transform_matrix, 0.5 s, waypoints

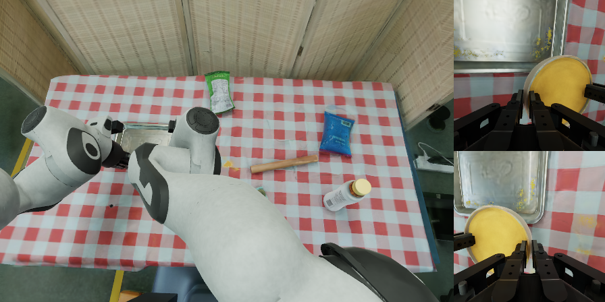R 483 142 106, 0 34 -94, 4 -94 -34, 7. L 480 260 102, 1 -34 -94, 3 -94 34, 8. Camera 231 -25 878, 37 1 -93, 4 -100 1
right matrix: 0.999 0.040 -0.002 0.483 0.038 -0.938 0.344 0.142 0.012 -0.344 -0.939 0.106; gripper: 0.007
left matrix: 0.999 0.033 0.014 0.480 0.035 -0.939 -0.342 0.260 0.002 0.343 -0.939 0.102; gripper: 0.008

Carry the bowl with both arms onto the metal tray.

right matrix: 0.999 0.036 -0.015 0.577 0.039 -0.935 0.353 0.201 -0.001 -0.353 -0.936 0.102; gripper: 0.000
left matrix: 0.999 0.040 0.006 0.573 0.040 -0.939 -0.342 0.320 -0.008 0.342 -0.940 0.098; gripper: 0.000
